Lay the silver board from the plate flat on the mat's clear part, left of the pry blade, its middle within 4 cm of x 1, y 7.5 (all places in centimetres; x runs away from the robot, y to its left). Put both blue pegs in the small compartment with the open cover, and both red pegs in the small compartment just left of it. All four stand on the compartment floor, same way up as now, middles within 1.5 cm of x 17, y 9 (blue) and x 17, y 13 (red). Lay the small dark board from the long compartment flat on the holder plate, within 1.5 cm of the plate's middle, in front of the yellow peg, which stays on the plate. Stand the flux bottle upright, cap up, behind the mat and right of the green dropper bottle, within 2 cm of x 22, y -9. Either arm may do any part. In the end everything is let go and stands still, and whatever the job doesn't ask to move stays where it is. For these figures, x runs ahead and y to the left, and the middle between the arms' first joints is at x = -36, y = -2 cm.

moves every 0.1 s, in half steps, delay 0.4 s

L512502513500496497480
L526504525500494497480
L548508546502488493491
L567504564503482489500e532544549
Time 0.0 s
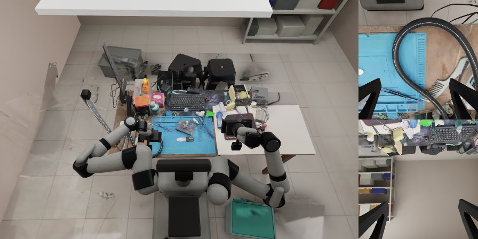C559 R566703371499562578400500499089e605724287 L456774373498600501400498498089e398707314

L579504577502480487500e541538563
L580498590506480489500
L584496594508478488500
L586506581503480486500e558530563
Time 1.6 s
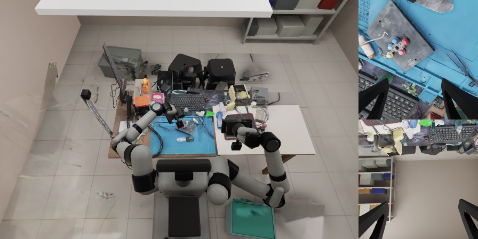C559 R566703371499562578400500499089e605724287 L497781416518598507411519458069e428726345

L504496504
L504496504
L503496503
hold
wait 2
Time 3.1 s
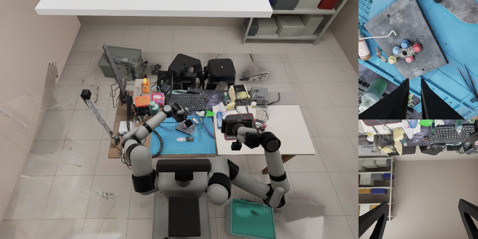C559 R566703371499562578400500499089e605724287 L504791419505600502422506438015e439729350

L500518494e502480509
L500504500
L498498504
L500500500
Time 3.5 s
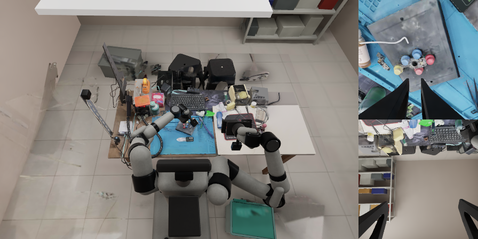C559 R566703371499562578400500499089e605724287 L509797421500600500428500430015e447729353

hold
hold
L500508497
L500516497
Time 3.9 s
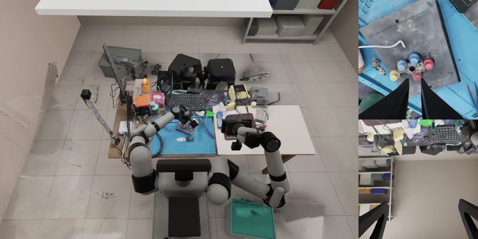C559 R566703371499562578400500499089e605724287 L508799420499600500428499431015e448727354

L499518499
L499516496
L500510494e500492503
L500506494e500492503
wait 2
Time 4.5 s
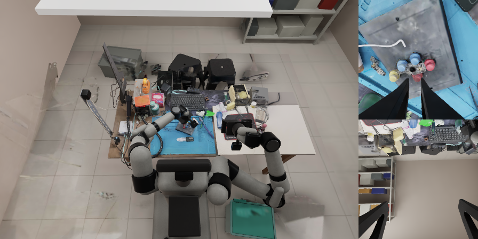C559 R566703371499562578400500499089e605724287 L508800421499600500429499430015e448727355

hold
L499498501500500500491
L499498501500500500491
hold
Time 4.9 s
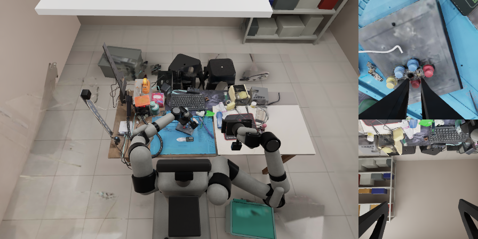C559 R566703371499562578400500499089e605724287 L508802419499600499428499431015e448726355

hold
hold
hold
L500500500500500500508
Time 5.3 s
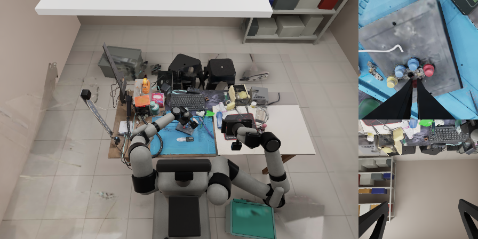C559 R566703371499562578400500499089e605724287 L508801420499600499428499430006e448726355

hold
L496500504
L491498505
L491486505
L494478503
L496478501
L497482500e493476507
L496492498e494480505
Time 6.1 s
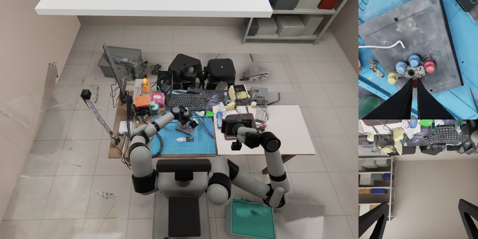C559 R566703371499562578400500499089e605724287 L508800421499600500429499430006e448725355

L496498504
L494506500
L497506500
L497504500
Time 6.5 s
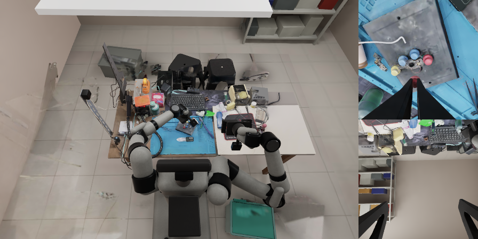C559 R566703371499562578400500499089e605724287 L508796421500600499428499431006e447723356

L497504500
L497504500
L497504500
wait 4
L483500505
L466500513
L435502524500498500500
L417500531
L401498537500498500500
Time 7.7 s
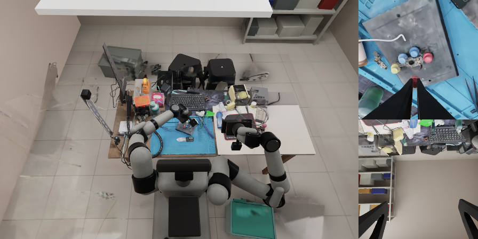C559 R566703371499562578400500499089e605724287 L507796421499600500428499430006e446722356

L398496540500496500500
L408498536
L422500531
L448510521
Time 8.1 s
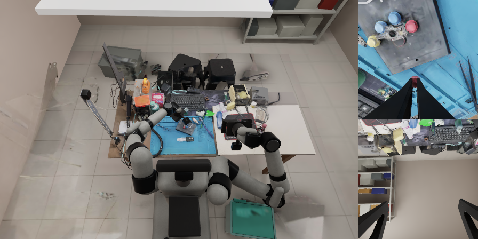C559 R566703371499562578400500499089e605724287 L493797426499600499429499429006e442721355

L468518516
L493526507
L508526503
L513524499
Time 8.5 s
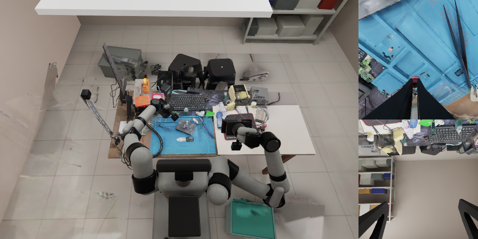C559 R566703371499562578400500499089e605724287 L472799433499600499432499427006e440718355

L512520495
L510510496
L509502498
L509500498
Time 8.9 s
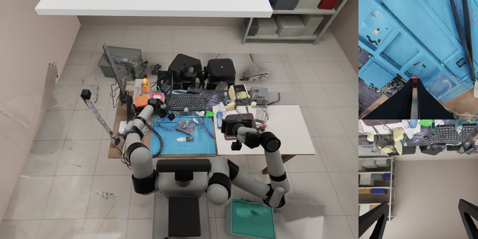C559 R566703371499562578400500499089e605724287 L470803435499600500431499427006e442719356

L509500498
L507502499
L507502499
L507500499
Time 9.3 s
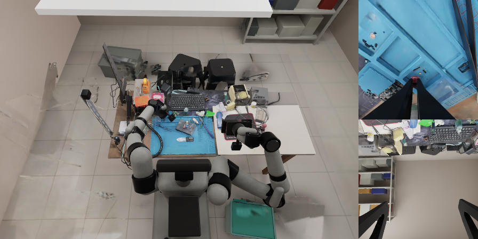C559 R566703371499562578400500499089e605724287 L470804435499600500431499427006e443720356

L503502497
hold
hold
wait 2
L500498500500498500514
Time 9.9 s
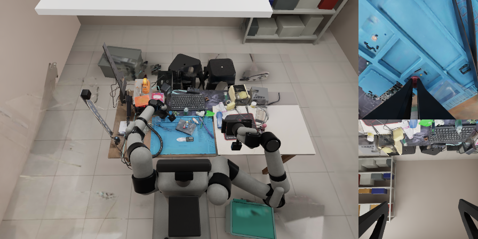C559 R566703371499562578400500499089e605724287 L471805434499600499431499428006e443720357

L500498500500498500510
L501498501500500500505
hold
hold
hold
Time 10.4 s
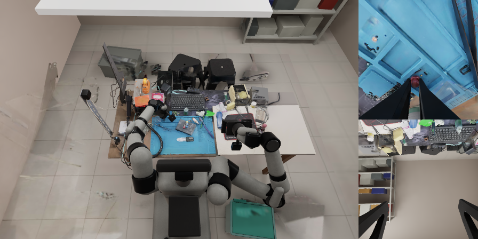C559 R566703371499562578400500499089e605724287 L472804434500600500430499428013e443720356

L501478499
L503458497
L523452490501488501500
L537454485503476503500
L569474463500468500500
L588486451500462500500
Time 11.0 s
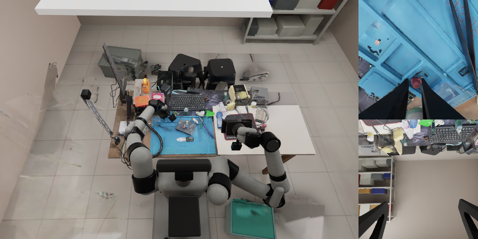C559 R566703371499562578400500499089e605724287 L473802433501600498430499428016e441719356

L601492442500460500500
L606500438499458499500
L598498447497464497500
L587494458500468497500
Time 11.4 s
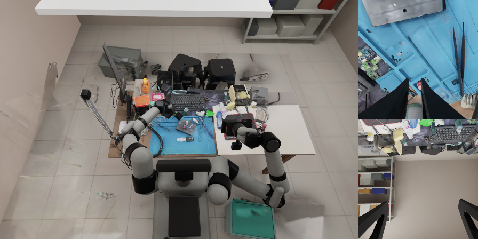C559 R566703371499562578400500499089e605724287 L483795429499600501447500415016e438719354

L558502474501478499500
L542514480499490499500e528502507
L520518489e518496505
L506514497
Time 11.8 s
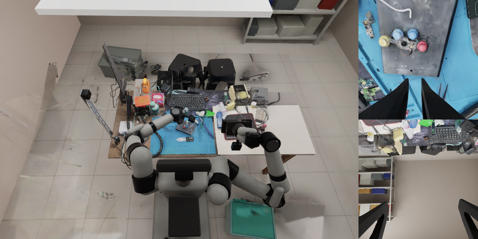C559 R566703371499562578400500499089e605724287 L503795418499600500478500403016e444724354

L502498509
L504496507
L503496506
L503496506
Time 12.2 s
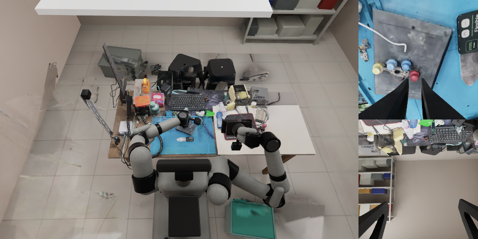C559 R566703371499562578400500499089e605724287 L508799413500600498481498402016e448725355

L503496506
L501496504
L501496504
L501496504
L500496503
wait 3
L499508499
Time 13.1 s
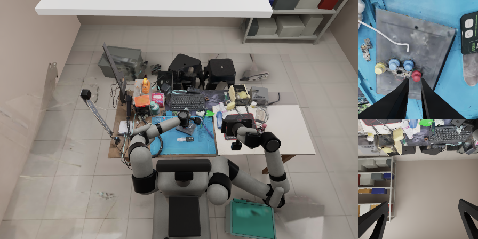C559 R566703371499562578400500499089e605724287 L508799414500600499481499402016e449725355

L497516497
L497518494
L499520493
L502514493
L502510493
L503506494
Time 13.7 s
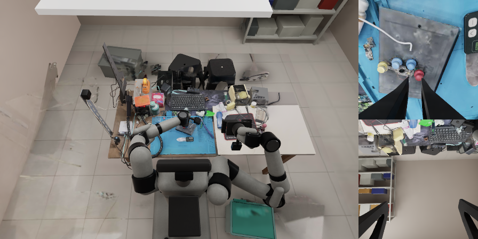C559 R566703371499562578400500499089e605724287 L508799415500600500482500402016e449725355

L502506496
L503506494
L503506494
L502504496
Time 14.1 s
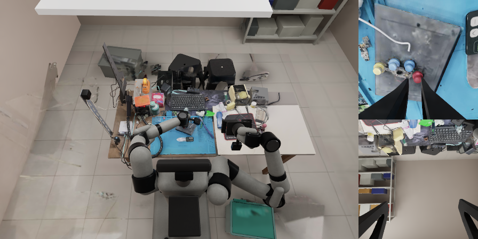C559 R566703371499562578400500499089e605724287 L508801414500600500483499402016e449726354

L501502499
L501502499
hold
hold
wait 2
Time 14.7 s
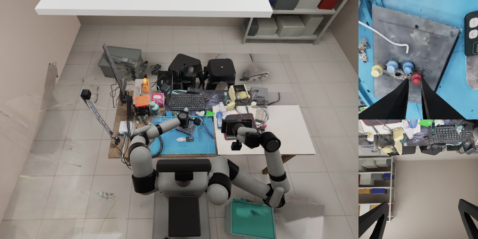C559 R566703371499562578400500499089e605724287 L508801414500600499482499402016e449726354

L500500500500500500490
L500500500500500500490
hold
hold
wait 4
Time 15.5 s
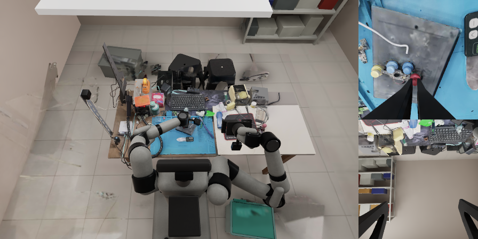C559 R566703371499562578400500499089e605724287 L508801414500600499482499402006e449726354

L500486500
L500474500
L500472500
L496474504
L494486500
L496492498
L496494498
L496494498
L497494497
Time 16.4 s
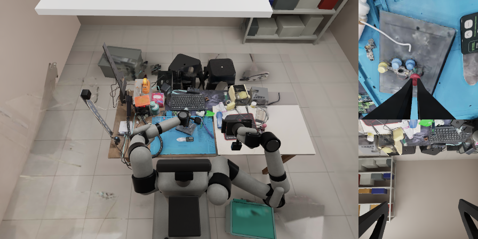C559 R566703371499562578400500499089e605724287 L509798414500600500481500402006e448725355

hold
hold
hold
hold
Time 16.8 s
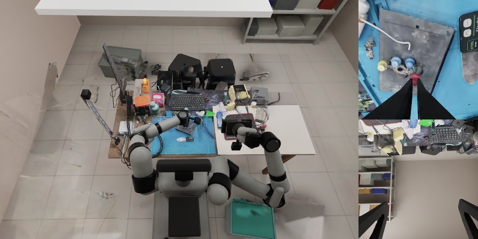C559 R566703371499562578400500499089e605724287 L508797414500600500482500402006e448724355

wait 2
L481500509500508500500
L461500517500516500500
L428500531501528501500
L409498543503534500500
L392498551503538500500
L382502552501540501500
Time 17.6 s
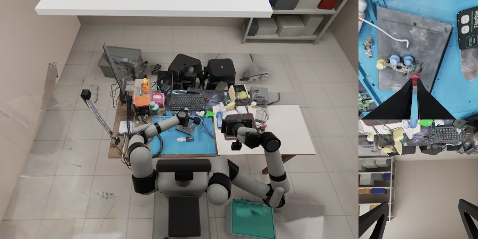C559 R566703371499562578400500499089e605724287 L506797414500600499478499403006e446723354

L386502548501538501500
L399500544503536500500
L431510534503528500500
L452520525501518499500
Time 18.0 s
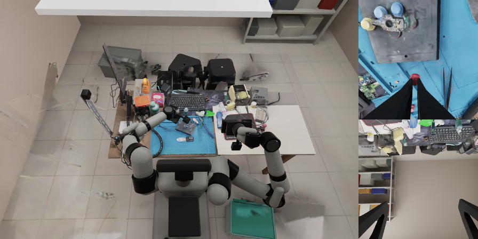C559 R566703371499562578400500499089e605724287 L486797423500600499448499414006e436719353

L483532511500510497500
L500534506
L510532499
L507528496
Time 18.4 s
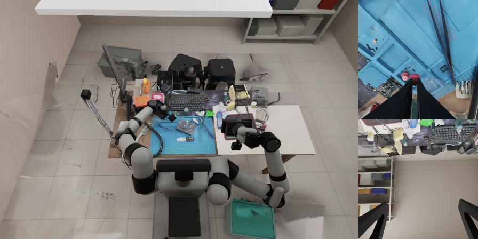C559 R566703371499562578400500499089e605724287 L468798430499600499433498426006e434716353

L506516497
L504508499
L504506499
L504506499
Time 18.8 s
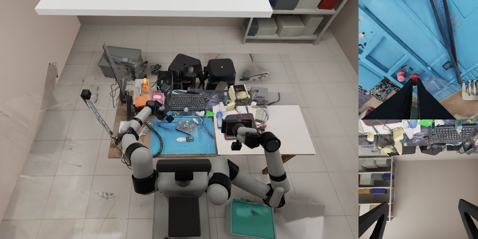C559 R566703371499562578400500499089e605724287 L468802431499600500432499427006e436717354

L504506499
L504506499
L501506499
hold
hold
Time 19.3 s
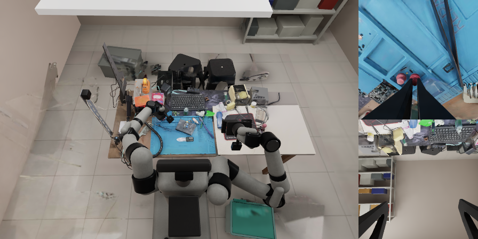C559 R566703371499562578400500499089e605724287 L468803431499600500432499427006e437718354

hold
hold
L500500500500500500510
L500500500500500500510
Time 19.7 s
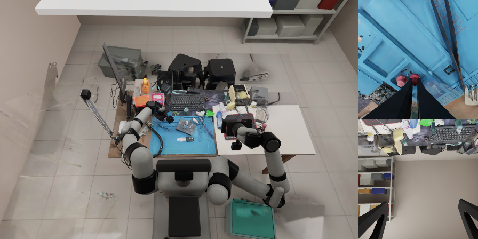C559 R566703371499562578400500499089e605724287 L468804431500600500431500427006e437718354

L500500500500500500507
hold
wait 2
L503480500
L504460499
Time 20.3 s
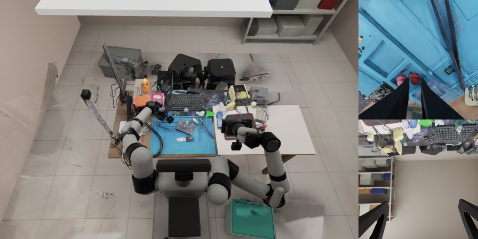C559 R566703371499562578400500499089e605724287 L468804431500600500431500427015e436718354

L520454492500496503500
L530454491501490504500
L563472480501486501500
L585486471499484501500
L598494464497482500500
L610492463499480499500
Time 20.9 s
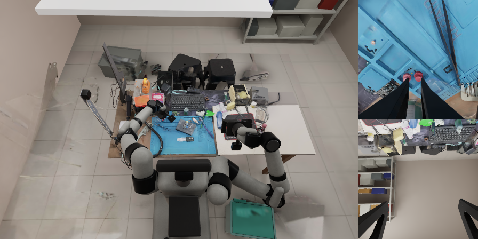C559 R566703371499562578400500499089e605724287 L473797429500600500433500425015e435717353

L614494458499482499500
L608496458497482500500
L586498467497484500500
L573500473499488499500
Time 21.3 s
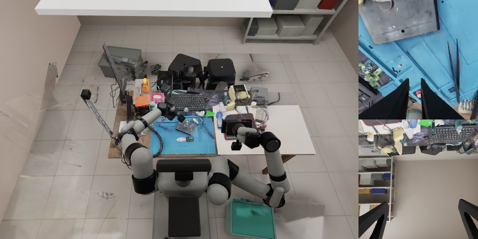C559 R566703371499562578400500499089e605724287 L488795425499600501443500418015e437717354

L546510479499492501500
L528518483
L510520491
L502518493
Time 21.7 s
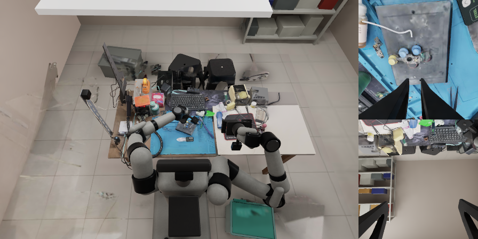C559 R566703371499562578400500499089e605724287 L509794419500600501455501411015e446721356

L496512496
L499506496
hold
Le500490503
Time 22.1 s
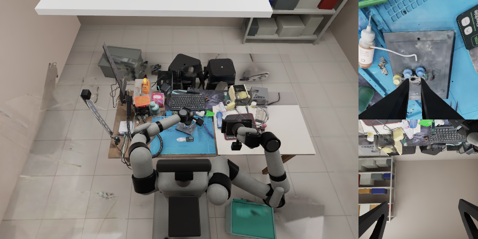C559 R566703371499562578400500499089e605724287 L513797417500600500456500410015e450723356

L499510496
L497514497e500508497
L499512501
L500514497
